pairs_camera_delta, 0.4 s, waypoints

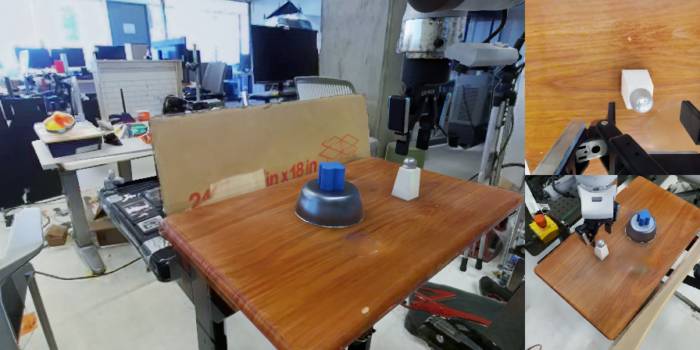R 274 -49 573, 0 94 34, -83 19 -52, 64. Camera 245, 0 -94 -34

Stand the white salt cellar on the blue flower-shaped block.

position x=+1 y=+53 z=+22 rotation rx=-0.1 ry=+0.1 rz=+0.0 grip=-1
